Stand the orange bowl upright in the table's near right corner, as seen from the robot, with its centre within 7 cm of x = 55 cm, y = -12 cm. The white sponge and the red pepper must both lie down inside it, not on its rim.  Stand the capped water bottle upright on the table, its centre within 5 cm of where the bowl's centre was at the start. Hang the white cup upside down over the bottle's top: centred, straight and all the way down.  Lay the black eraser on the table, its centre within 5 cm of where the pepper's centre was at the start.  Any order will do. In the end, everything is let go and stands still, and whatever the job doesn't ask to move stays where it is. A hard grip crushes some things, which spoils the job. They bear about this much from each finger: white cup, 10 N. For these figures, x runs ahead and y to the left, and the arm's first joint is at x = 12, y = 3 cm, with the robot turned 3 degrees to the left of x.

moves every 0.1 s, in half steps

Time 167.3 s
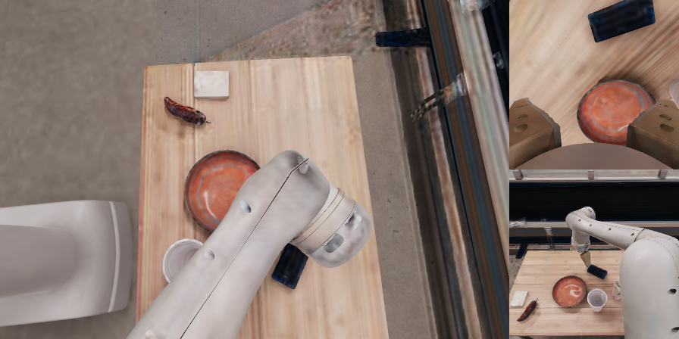C577 R513657266499599513430508429134e441560207

R484516535498496500500e509504518
R440558623492486502500e531514566
R372602728486470503500e553528629
R399574671492474504500e539524600
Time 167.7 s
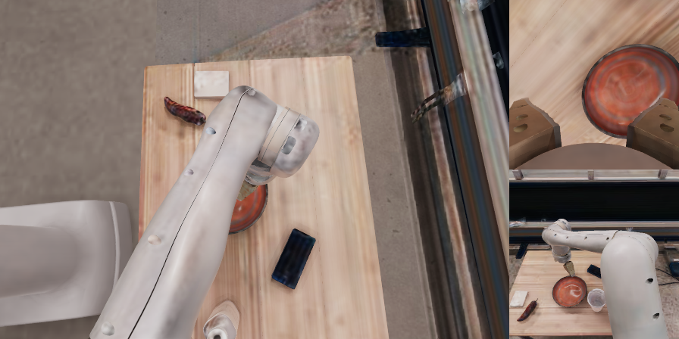C577 R499669292497600506438503422134e447563221

R363576679492470502500e532526616
R316594699490466495500e528530650
R341570662496466502500e520524617
R368550609496474500500e507520596
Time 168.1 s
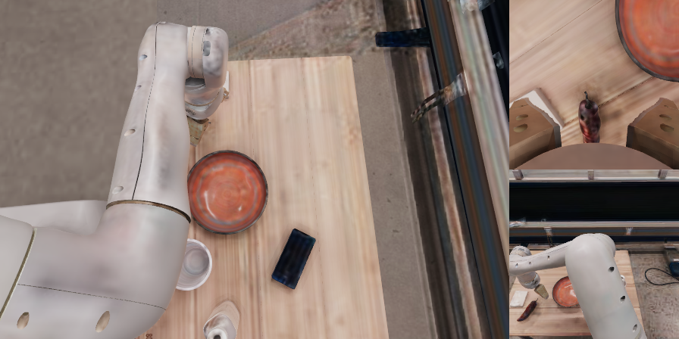C577 R471683323499600501453500412134e451567243

R398540577498484496500e502514574
R421526556500484500500e501512550
R483506511
hold
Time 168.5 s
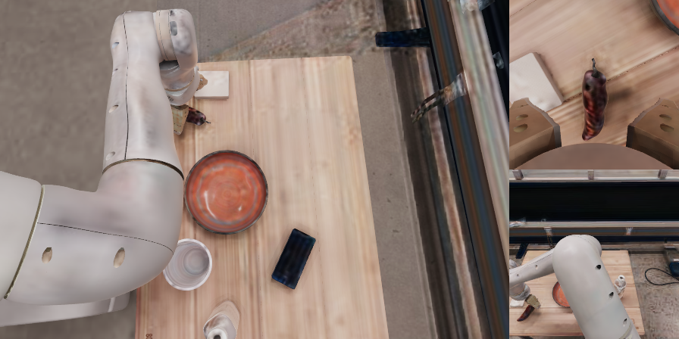C577 R460687331500600500459500409134e451569251

hold
hold
R496514502500500500471
R496528502500500500471
R496534502500500502460
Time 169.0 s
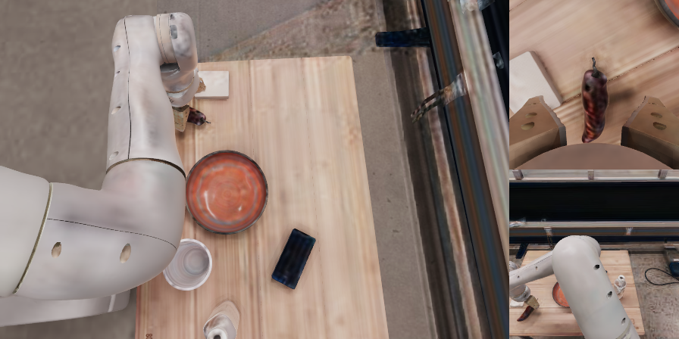C577 R459690331500600501459500409101e452571252

R498534502500500502468
R500538502500500500466
R500542502500500500480
R500542500500500500491
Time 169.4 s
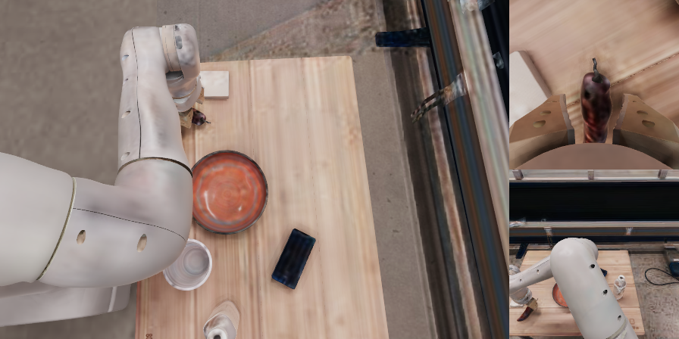C577 R459698332499600501459501409062e454575254

R500540498
R500524498498500500460
R500508498498500500460
R500500500500500500464
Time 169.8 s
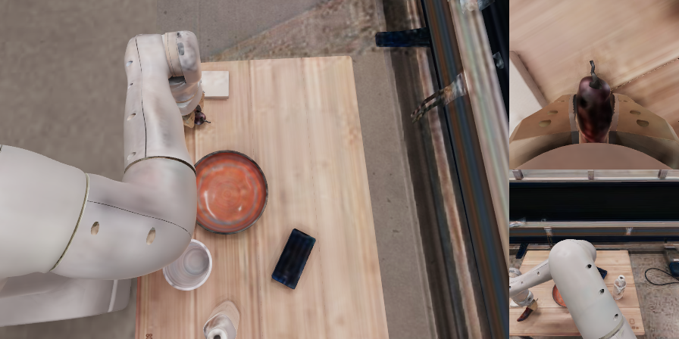C577 R459702332499600500459500409037e455577255

R502500500500500500473
R502500500500500500474
R502500500500500500474
R500484498
R498466494
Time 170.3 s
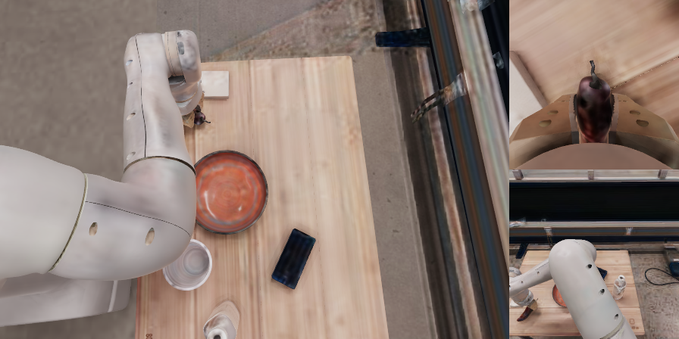C577 R459700331499600500459499409037e454575254

R493440486
R489426477
R489416471
R488412469
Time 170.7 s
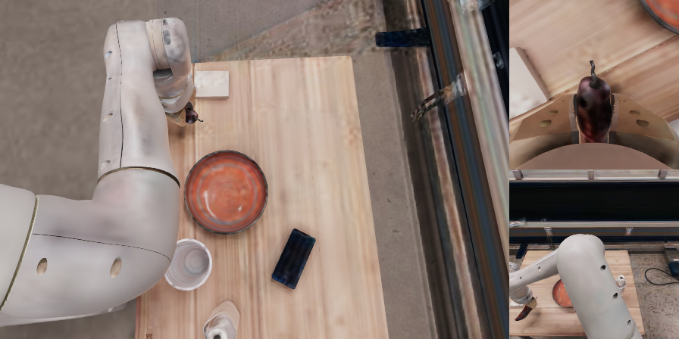C577 R456686326499600500459499409037e450567247

R488412469
R488416469
R489432473
R493444480
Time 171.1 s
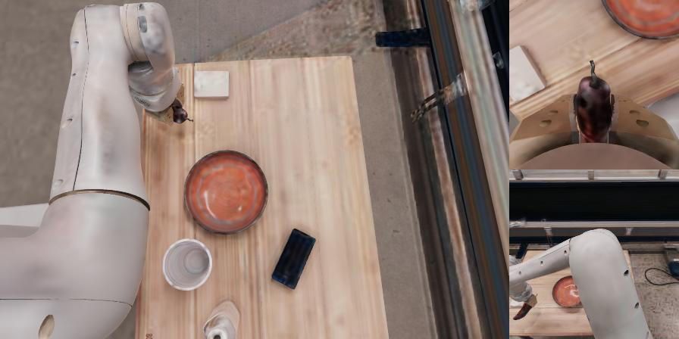C577 R453671321499600500459499409037e445558239

R497470490
R500488496
hold
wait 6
R509506482500506500490
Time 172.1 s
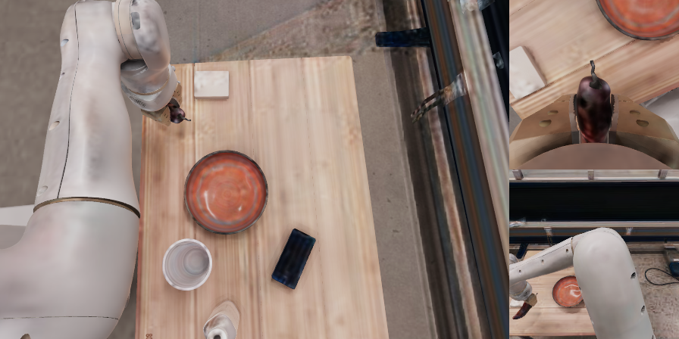C577 R453669319499600500459500409037e443556236

R518510465500512500490
R524512453500514500490
R527514449500516500490
R527514449500516500490
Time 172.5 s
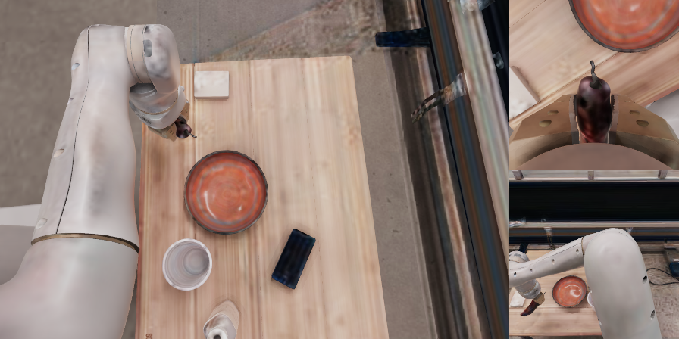C577 R457671311499600500451500413037e442556230

R527514449500516500490
R527514451500516500490
R527514449500516500490
R527516449500516500490
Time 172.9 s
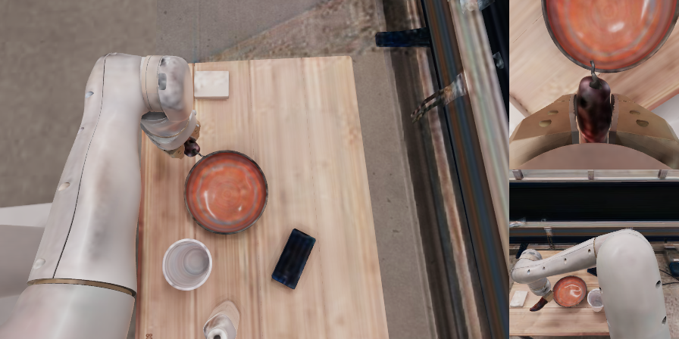C577 R462673301499600501442500419037e441556223

R527516449500516500490
R525516449500516500490
R525516449500516500490
R527518449500516500490
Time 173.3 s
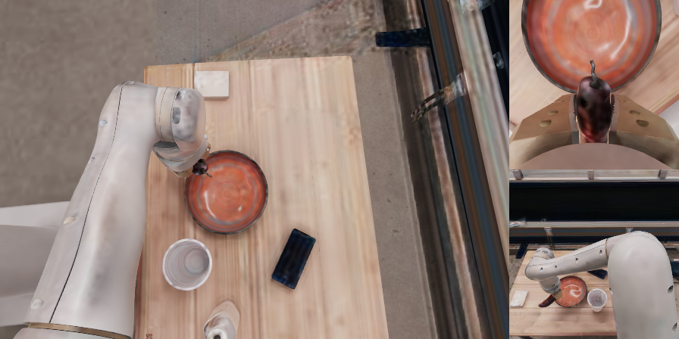C577 R466676292500600501433500425037e440556217

R527518447500516500490
R525516447500516500490
R525516449498516500490
R525518449498516500490
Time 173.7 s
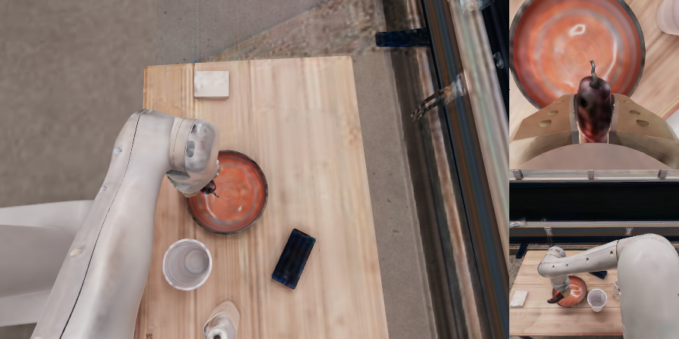C577 R471679282500600500426500433037e439556211

R525518451500514500490
R525522451500514500490
R524526453500516500490
R520536461500516500490
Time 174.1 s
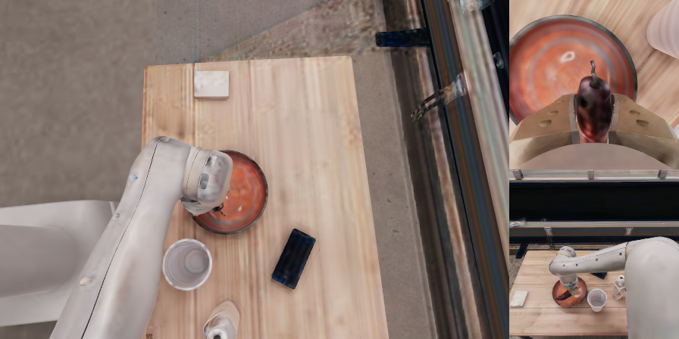C577 R476683273500600500419500441037e439558207

R518546469500514500490
R509554480500508500490
R505558488
R500550494
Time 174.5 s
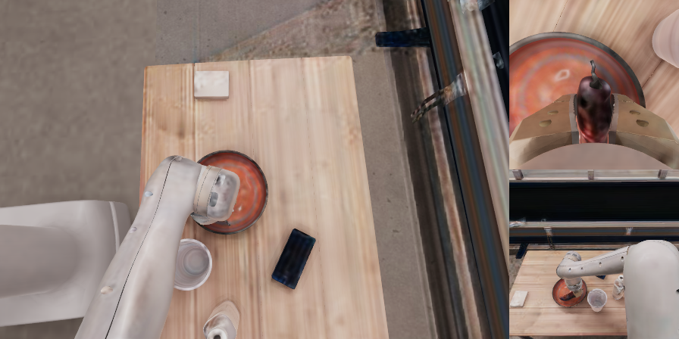C577 R478693269500600501416501445036e442562206

R498544498
R498526502500500502515
R498510500500500502515
R502502500500500500511
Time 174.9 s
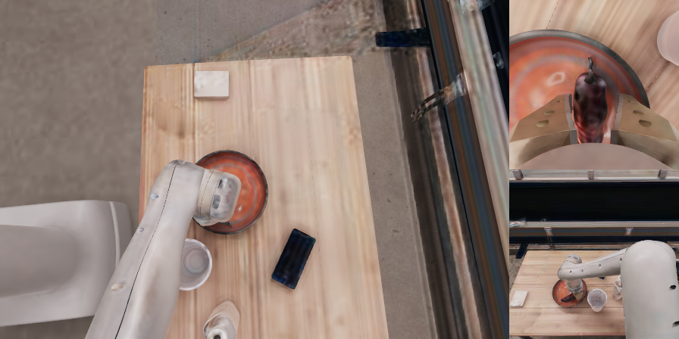C577 R477697269500600501417500445049e444565206

hold
hold
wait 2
R500482502
R500464502
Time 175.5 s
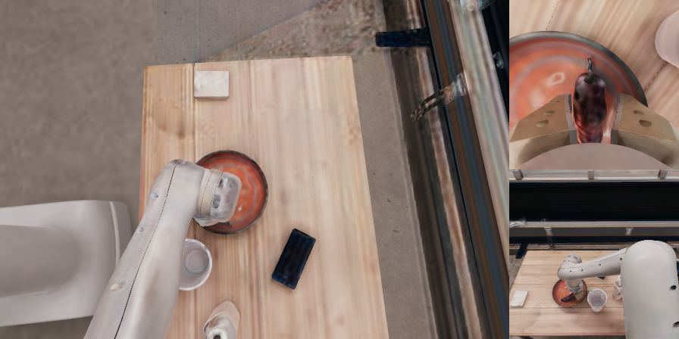C577 R477695269499600500416499445050e443564206

R501436510500500498517
R501418514500500498517
R501412526502500498533
R498414532502500498526
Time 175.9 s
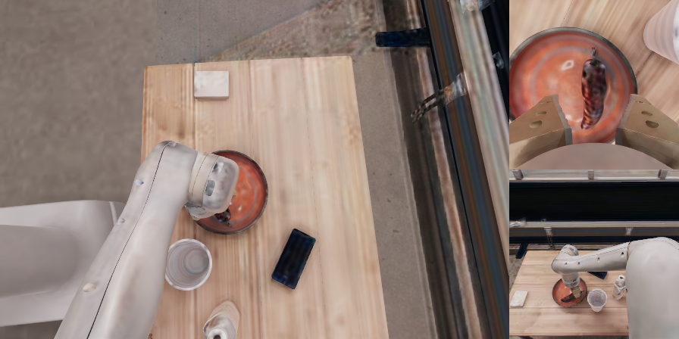C577 R477680272499600500416500445083e438557206

R498430530500500500528
R499442528500498500516
R499470516502498498508
R500488508
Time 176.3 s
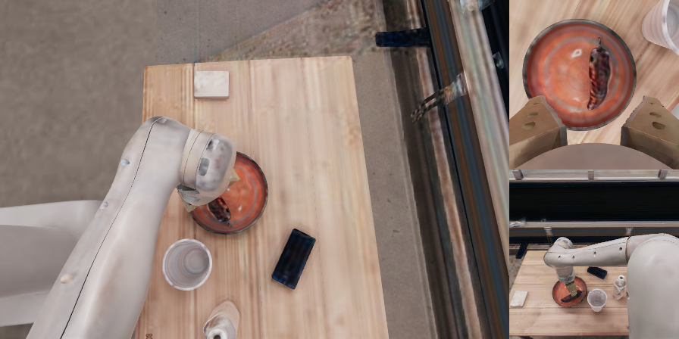C577 R477671276500600501417500445105e435553207

hold
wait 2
R512502495500508500500e504506498
R549514478502530502500e516524491
R595532449502558504500e531546482
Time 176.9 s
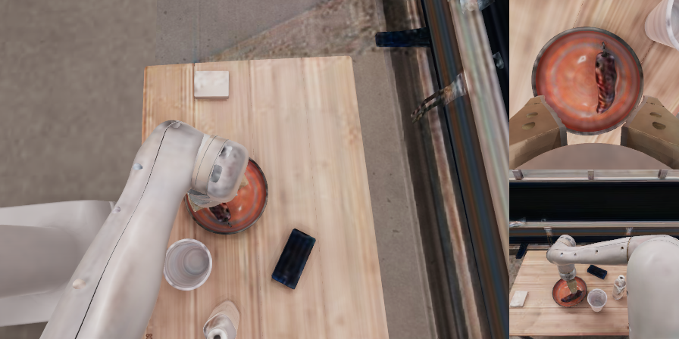C577 R484672274500600502409501459105e437556206

R629552414502578504500e539564472
R642564385500588502500e542576466
R635572361498590502500e538582462
R616572356498582502500e532578464
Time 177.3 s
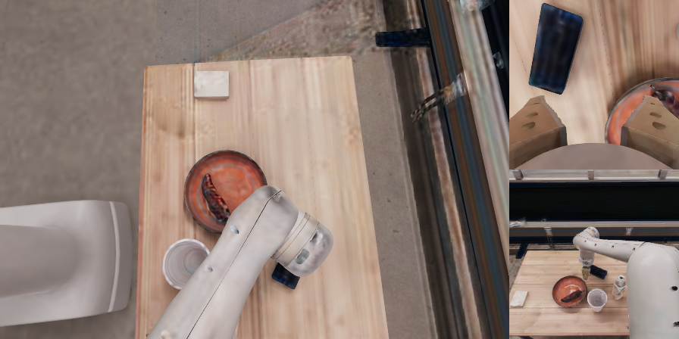C577 R512683252501600502402500520105e444570200

R585562372496564502500e524566471
R548542414496540502500e515544483
R518520465498516502500e506520492
R502508492
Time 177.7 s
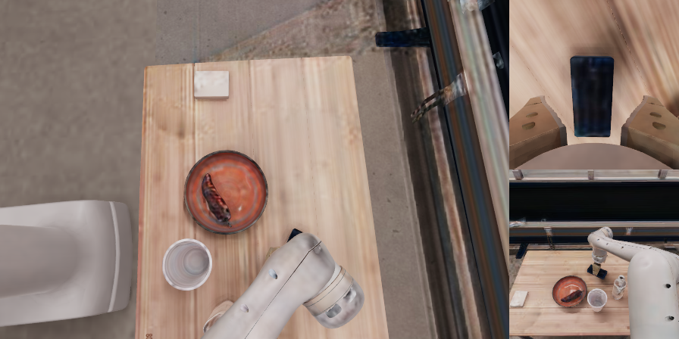C577 R521689238500600500410500544105e447578196

hold
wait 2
R502520500
R504536502
R502548502
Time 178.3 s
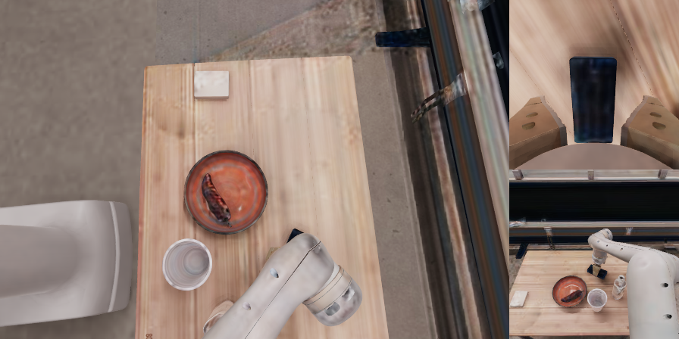C577 R521694238500600500410500544105e449580197

R500550502
R500544500
R500536502
R500520502500500500460
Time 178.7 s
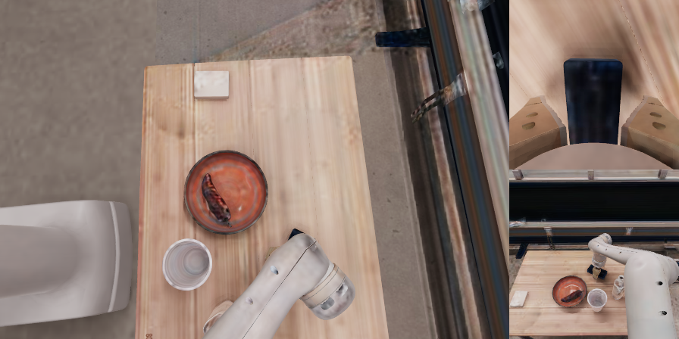C577 R521702238500600500410500544098e451584197

R500508502500500500460
R500502500500500500460
R500502500500500500461
R500502500500500500474
